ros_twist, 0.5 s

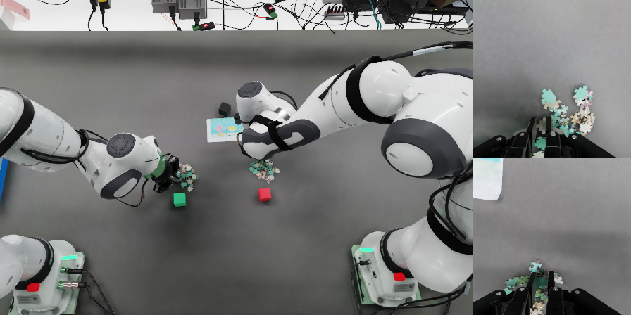R 352 -149 25, -14 -18 -97, 22 -97 14, 18. L 271 164 23, 8 -21 -98, 87 -46 17, 16. Camera -80 -29 1024, 40 -3 -92, -3 -100 2

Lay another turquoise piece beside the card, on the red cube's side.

right_twist: {linear: {x: 0.000, y: 0.000, z: 0.000}, angular: {x: 0.00, y: 0.00, z: 0.00}}
right_gripper: {position: 0.019}
left_twist: {linear: {x: 0.000, y: 0.000, z: 0.001}, angular: {x: 0.00, y: 0.00, z: 0.00}}
left_gripper: {position: 0.015}
